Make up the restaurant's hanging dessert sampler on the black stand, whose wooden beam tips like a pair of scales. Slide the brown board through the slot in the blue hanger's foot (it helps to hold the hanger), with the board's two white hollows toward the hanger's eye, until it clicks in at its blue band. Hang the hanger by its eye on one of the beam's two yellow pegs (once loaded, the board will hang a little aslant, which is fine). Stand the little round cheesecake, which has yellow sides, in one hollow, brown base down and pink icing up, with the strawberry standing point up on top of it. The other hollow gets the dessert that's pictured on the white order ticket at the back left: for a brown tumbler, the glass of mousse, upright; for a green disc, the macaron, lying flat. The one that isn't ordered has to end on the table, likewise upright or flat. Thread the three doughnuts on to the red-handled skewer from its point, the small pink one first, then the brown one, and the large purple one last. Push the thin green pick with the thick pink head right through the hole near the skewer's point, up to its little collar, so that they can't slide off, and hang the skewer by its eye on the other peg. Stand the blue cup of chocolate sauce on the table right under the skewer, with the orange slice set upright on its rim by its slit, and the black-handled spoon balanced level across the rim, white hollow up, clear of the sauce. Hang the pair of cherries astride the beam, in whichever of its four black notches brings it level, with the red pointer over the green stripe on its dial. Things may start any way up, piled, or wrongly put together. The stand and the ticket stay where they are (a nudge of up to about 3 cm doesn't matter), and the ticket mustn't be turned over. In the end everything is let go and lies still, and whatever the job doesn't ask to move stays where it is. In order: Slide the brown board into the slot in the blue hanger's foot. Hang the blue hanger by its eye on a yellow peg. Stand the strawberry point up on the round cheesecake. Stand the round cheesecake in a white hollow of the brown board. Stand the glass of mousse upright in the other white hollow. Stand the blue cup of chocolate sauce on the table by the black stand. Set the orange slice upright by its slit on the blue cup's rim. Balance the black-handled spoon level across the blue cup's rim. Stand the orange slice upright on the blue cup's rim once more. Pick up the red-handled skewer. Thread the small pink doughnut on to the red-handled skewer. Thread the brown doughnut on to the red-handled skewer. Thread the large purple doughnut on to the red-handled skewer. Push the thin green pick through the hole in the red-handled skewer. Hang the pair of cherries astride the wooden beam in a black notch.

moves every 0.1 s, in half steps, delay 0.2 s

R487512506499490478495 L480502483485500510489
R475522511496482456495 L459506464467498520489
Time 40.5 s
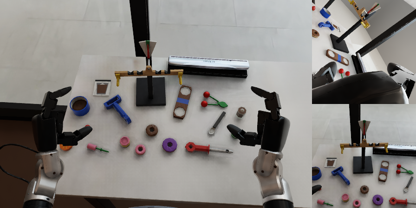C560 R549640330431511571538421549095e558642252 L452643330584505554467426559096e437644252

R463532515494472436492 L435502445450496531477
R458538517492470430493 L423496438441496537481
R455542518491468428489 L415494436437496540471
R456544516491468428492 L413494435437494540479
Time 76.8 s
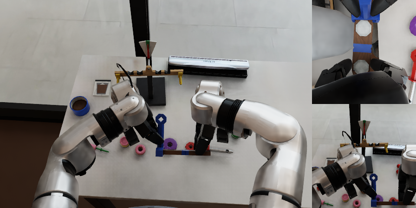C560 R524651307472543414509590542037e549605296 L500652312568524431510591541014e459621296

R493494500
R493494500
R493494500
R493494500
R493496500
R494496499
R500500500500500500490
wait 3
R493500500
R488500500
R483502502
R481500501
R486500501
R487500499
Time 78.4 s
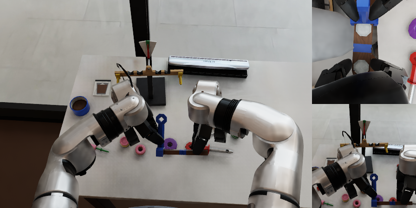C560 R522652307472543414509590542037e547605297 L500652312568523430511591541014e459621296

R484500500
R479500499
R479498499
R479498499
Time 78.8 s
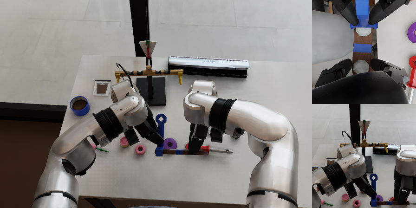C560 R521652307472543414510590542037e546606297 L500652312568524431510591541014e459621296

R481500501
R479500499
R481498501
R479498499
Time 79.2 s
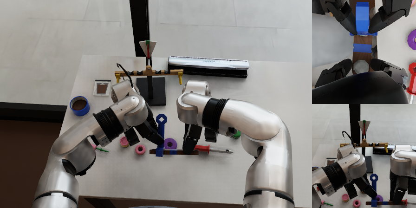C560 R517652307472543414509590542037e543606298 L500652312568523430510591541014e459621296

R479498499
R479498499
R479500499
R479500499
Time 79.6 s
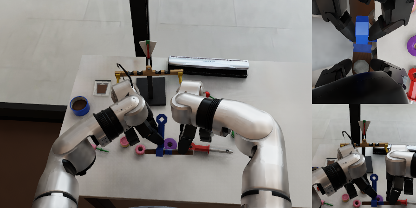C560 R514653308472543414509590543037e540607298 L500652312568523430511591541014e460621296

R479500499
R481498501
R481498501
R487498499
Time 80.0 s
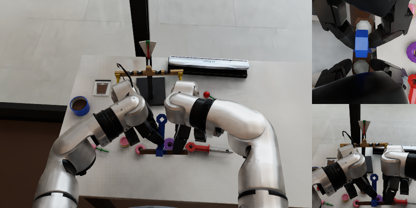C560 R511653308472543414509590543037e537607299 L500652312568523430511591541014e459621296

R491498499
R492496498
R495496497 L504500498
R495496497 L504500498
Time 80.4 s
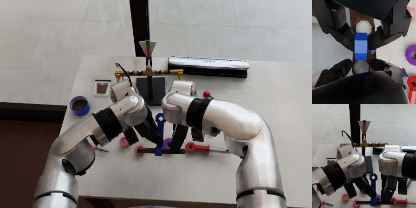C560 R510653308471544415510590543037e536608299 L499652312568524431510590542014e459621296

R493496496
R493496496
R493496496
R489496496
R485498498
R487498499
R489496498 L505500496
R495496497 L504500498
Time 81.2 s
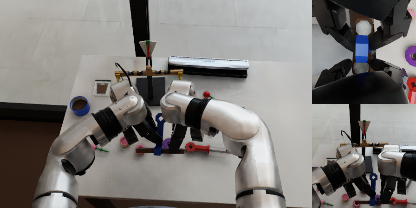C560 R509653309471544415510590543037e535608299 L499652312568524431510590542014e459621296

R497496498
R497496498
R497496498
R497496498
R497496498
R501498498
R504496498
R504496498
hold
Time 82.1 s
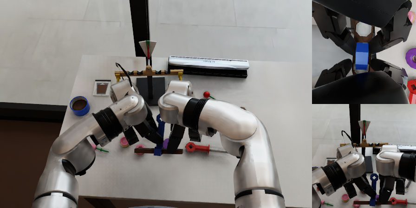C560 R508653308471544415510590543037e534608299 L499652312568524431510591541014e459621296

hold
hold
R503498499
R507498500
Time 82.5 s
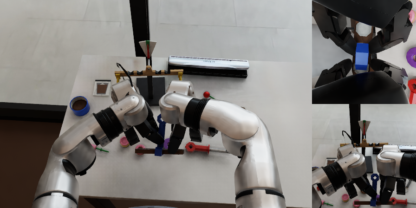C560 R509653308471543414510590542037e535608299 L500651312568523431511591541014e460621296

R505498499
L497502501
L495504501
L495504501
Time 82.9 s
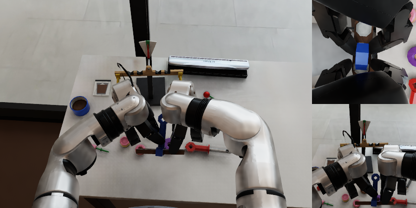C560 R509653308472543414509590542037e536607299 L500651312568522430511591540014e460621296

L495504501
L496504502
L495504501
L495504501
L495504501
L495506501
L495506501
L496504502
L496504502
L496506502
L496504502
R504502500 L496504502
R507502500 L496504502
R507502500 L496504502
R504502500 L495504501
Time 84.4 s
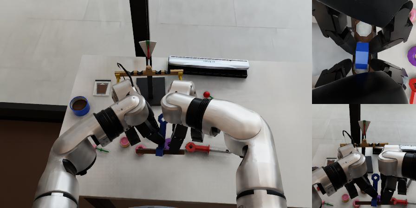C560 R510653308471543414509590542037e536607299 L500651312568523430511591541014e460621296

L495504501
L496504500
L497504501
L495504501
L495504501
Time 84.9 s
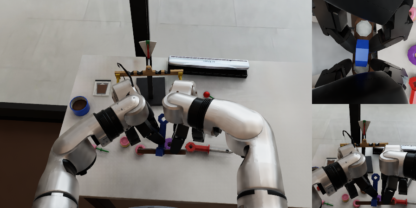C560 R510653308471543414509590542037e537607299 L500651312568523430511591541014e460621296

L497504501
L496504502
L496504502
L497504501
L497504501
L497504501
L497504501
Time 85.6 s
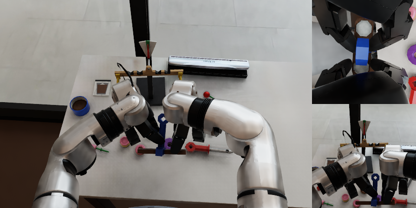C560 R510653308471543414509590542037e537607299 L500651312568523430511591541014e460621296

L497504501
L497504501
L497502501
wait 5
R493500500
R488500500
R483498502
R487498499
R491496499
R494496499
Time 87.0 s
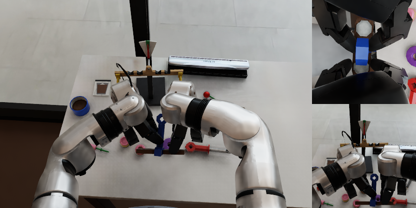C560 R509653308471543414510590542037e535608299 L499652312568524431510591541014e459621296

R496496500
R496496500
R496496500
R496496500
R496496500
R496496500
R496496500
R496496500
R496496500
R496496500
R496496500502498501525
R497498501502498501525
R497498501499500502522
R502502504501500498514
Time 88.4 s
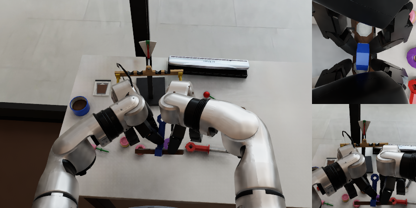C560 R509653308472543414510590542037e535608299 L500652312568523430511591541014e460621296

R502504504501500498510
R503504502503500499507
R503504502503500499506
R505504503503500499506
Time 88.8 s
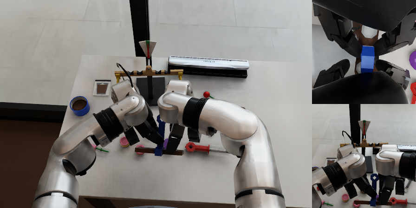C560 R508652308471541414508591541050e534607299 L500652312568524431510590542014e460621296

R503506502503502499505
R503506502503502499505
R504504505501502498505
R505506503501500498505
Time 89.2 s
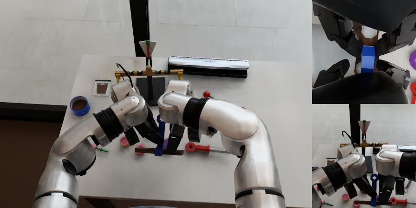C560 R508652308472542414508591541052e535607299 L500652312568524431510591541014e460621296

R505506503501500498505
R505506503504500498505
R505506503504500498505
R505506503504500498505
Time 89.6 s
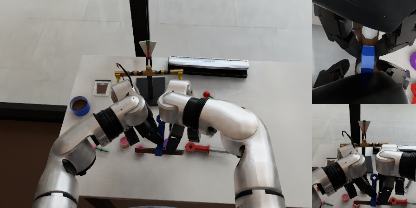C560 R507652308471541414508591541052e534607299 L500652312568524431510591541014e460621296

R505506503
R505506503
R505506503
R505504503
R505504503
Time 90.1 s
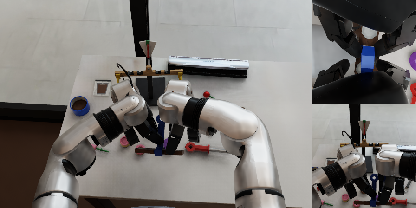C560 R507652308472542414508591541052e534607299 L500652312568524431510591541014e460621296

R504504500
R504504500
R504502500
R504502500
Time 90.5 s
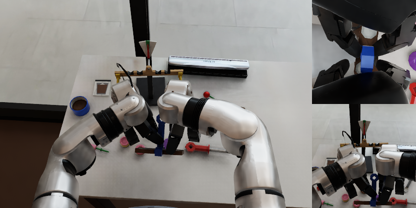C560 R507652308472542414508590542052e534607299 L500652312568524431510590541014e460621296

R503502502
R503502502
R503504502
R504504500
R504504500
R503502499
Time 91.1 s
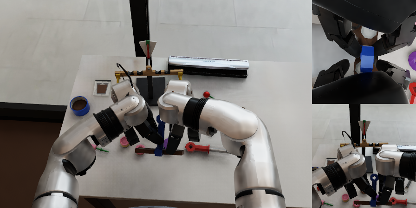C560 R508652308472543414508590542052e535607299 L500652312568524431510591541014e460621296

hold
R503502499
R502502501
R522494513
R542486527
R567482528512504500500
R578484521524506503500
R594488497551508509496 L480498507525494501490
R596492475566508513500 L462494513548490501490
